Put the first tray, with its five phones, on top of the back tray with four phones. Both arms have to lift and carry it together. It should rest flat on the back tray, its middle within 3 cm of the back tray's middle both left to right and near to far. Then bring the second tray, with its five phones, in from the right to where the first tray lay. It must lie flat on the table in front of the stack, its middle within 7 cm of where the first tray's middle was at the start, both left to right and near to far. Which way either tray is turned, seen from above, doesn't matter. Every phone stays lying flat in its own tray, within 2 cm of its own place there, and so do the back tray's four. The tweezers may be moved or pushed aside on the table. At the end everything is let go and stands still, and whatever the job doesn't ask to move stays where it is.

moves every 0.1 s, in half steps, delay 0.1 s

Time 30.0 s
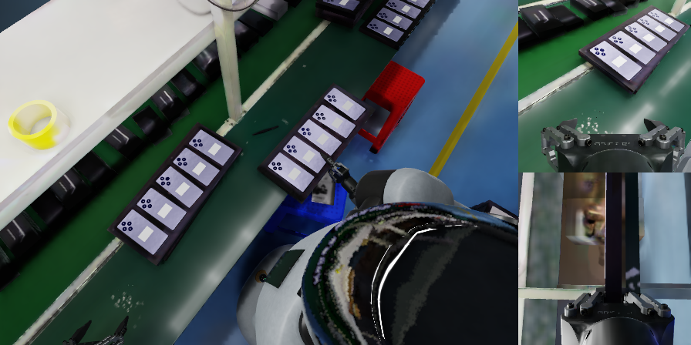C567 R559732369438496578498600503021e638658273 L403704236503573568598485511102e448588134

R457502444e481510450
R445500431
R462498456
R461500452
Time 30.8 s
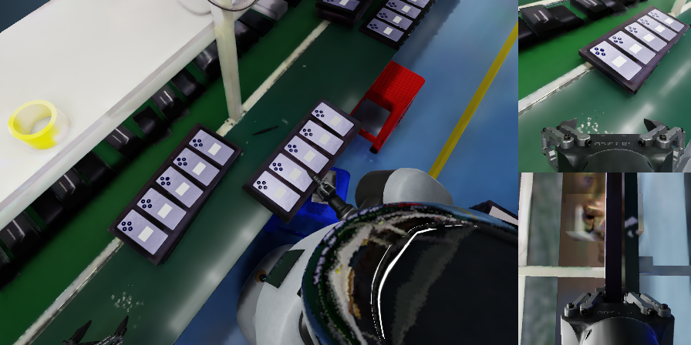C567 R545732351438497578498600503021e633659262 L403704236503573568598485511102e448588134

R453498446
R438498426e474508454
R457496453e482506468
R464498460
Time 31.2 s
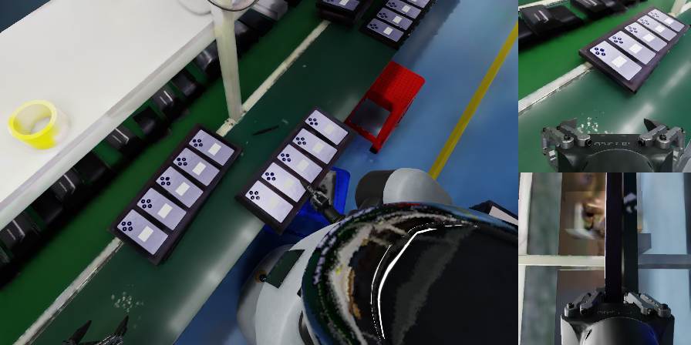C567 R538733341438497578498600502021e630660256 L403704236503573568598485511102e448588134

R459498459
R453498448
R461496457
R473496473500496500490
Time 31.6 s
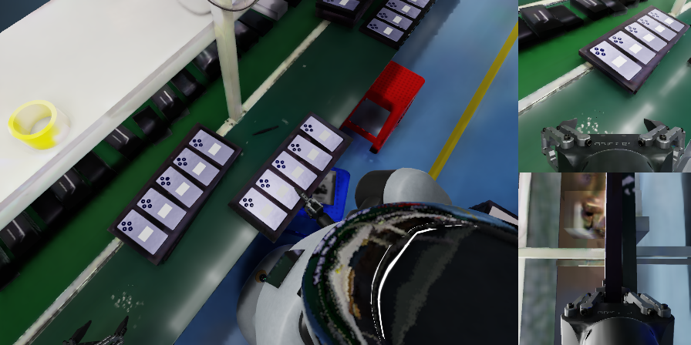C567 R533733335438497578499600502021e628661253 L403704236503573568598485511102e448588134

R473496473
R474496475
R473496473
R476496476
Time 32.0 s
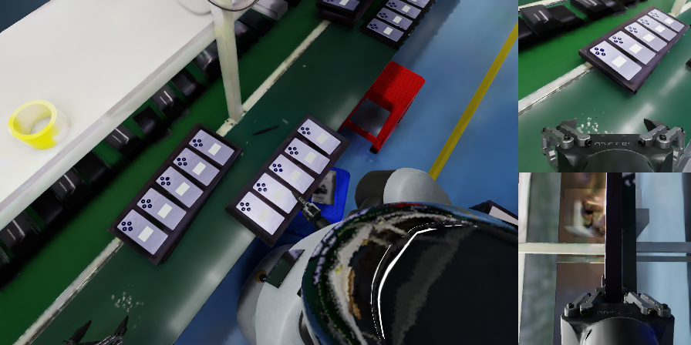C567 R531733332437498578499600502021e627661252 L403704236503573568598485511102e448588134

R481496482
R484502485
R486506488497498500490
R486508488
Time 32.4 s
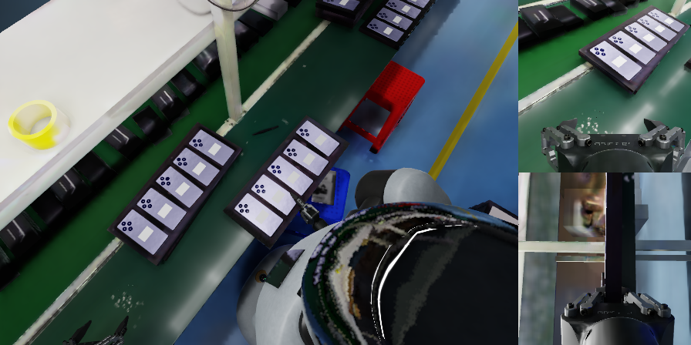C567 R530734331437498578499600502021e626662251 L403704236503573568598485511102e448588134

R486508488496498498490
R486504488
R486502488497498500522
R486498488499498501522
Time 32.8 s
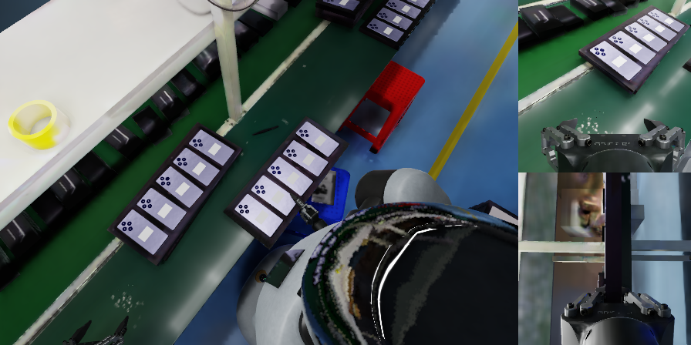C567 R530735331437499578500600501024e626662251 L403704236503573568598485511102e448588134

R486500488499498501518
R491512484496498498505
R494516484494498497500
R496514487
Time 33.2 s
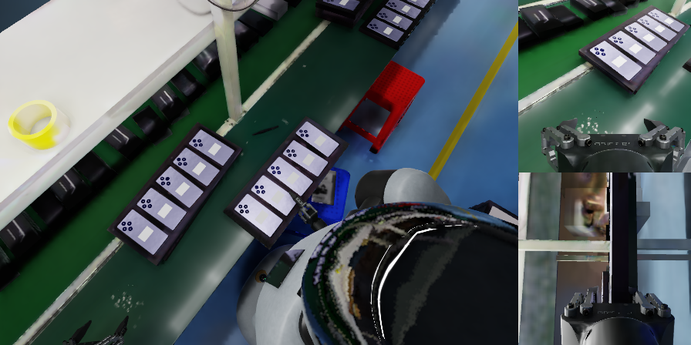C567 R528734331437498578499600502042e626662251 L403704236503573568598485511102e448588134

R498508491
R500506494
R500504497
hold
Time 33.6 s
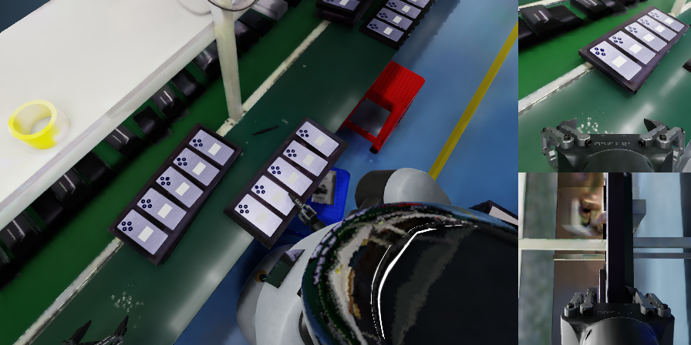C567 R528735330437499577500600501042e626662251 L403704236503573568598485511102e448588134

hold
hold
R514500512500496500500
R529502525500494500500
R548502543501492499500
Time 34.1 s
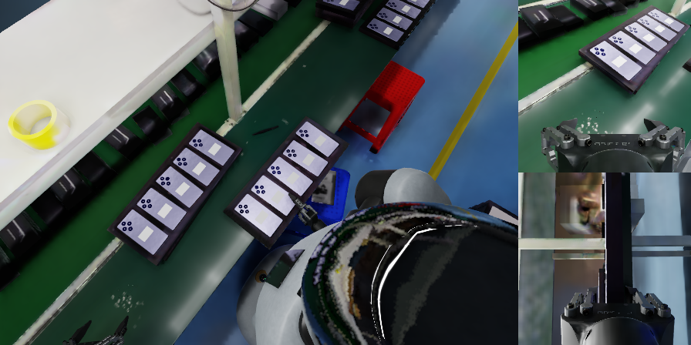C567 R529735331435500576499600500042e627661252 L403704236503573568598485511102e448588134

R553502549501490499500
R553500552501490499500
R550500555501490499500e520490531
R550500557501488499500e517492530
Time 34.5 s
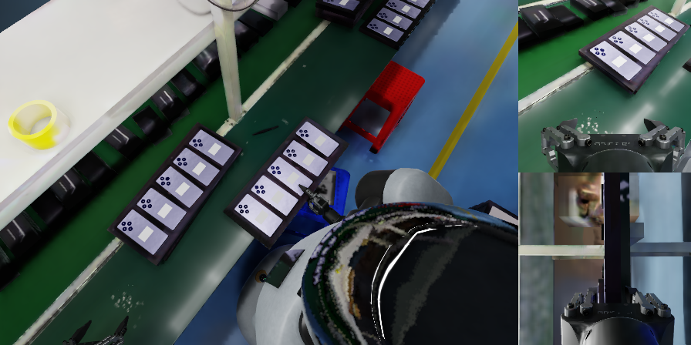C567 R540736341429500571499600500042e633659261 L403704236503573568598485511102e448588134

R550500560503490497500
R550498560503490497500
R548498559501490499500
R547500560501490499500
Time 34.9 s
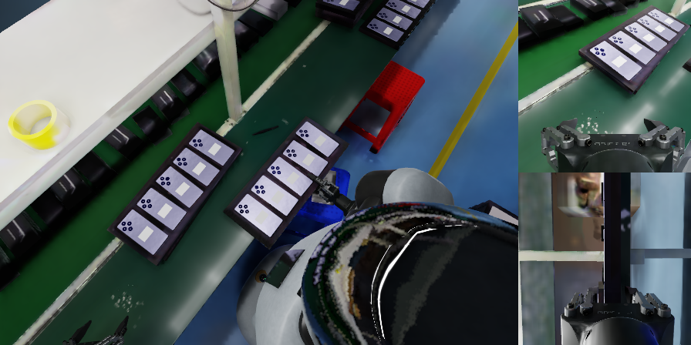C567 R548736351425500566500600500042e636657268 L403704236503573568598485511102e448588134

R547500560501490499500e509502543
R547498563503490500500e507504543
R547498563503490500500
R542500564501490499500
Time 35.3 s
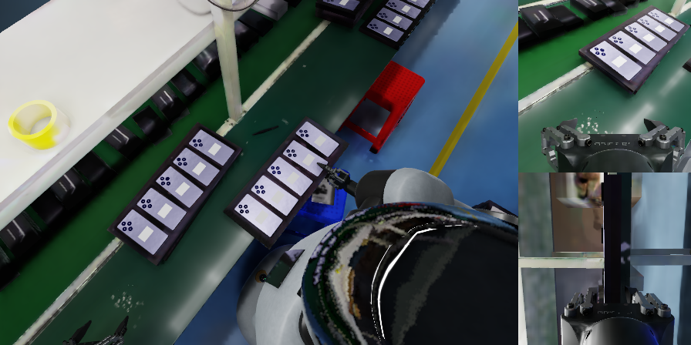C567 R558736363419499559499600500042e639657279 L403704236503573568598485511102e448588134

R541498568501490499500
R538498565501490499500
R531498558501492499500
R527500551501494499500e494510541
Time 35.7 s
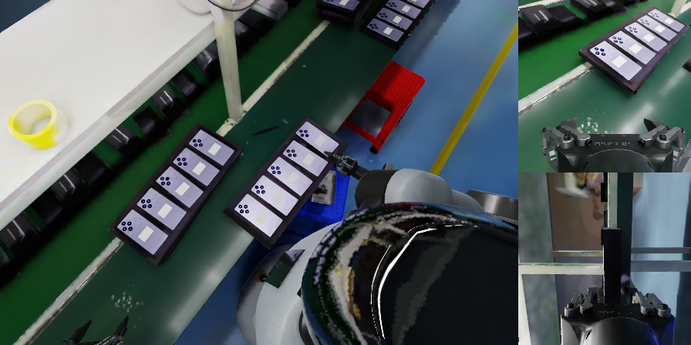C567 R565736374415500553500600500042e639657289 L403704236503573568598485511102e448588134

R514498530503496500467
R506498516503500500467
R498498504500500500476
R498502504500500500488
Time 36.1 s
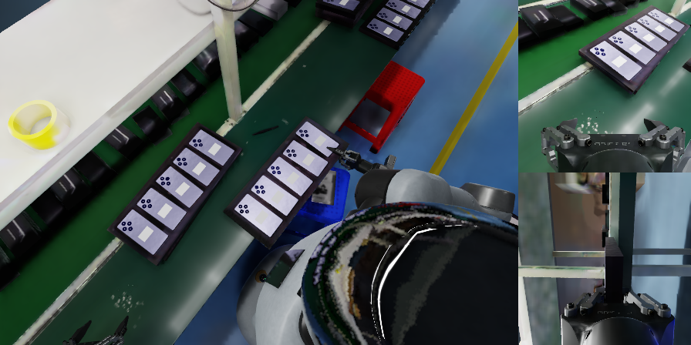C567 R567735378414499552500600501021e639658293 L403704236503573568598485511102e448588134

R498502504500500500488
R500500503500500500488
R500490503504500504490
R498478504508500509490
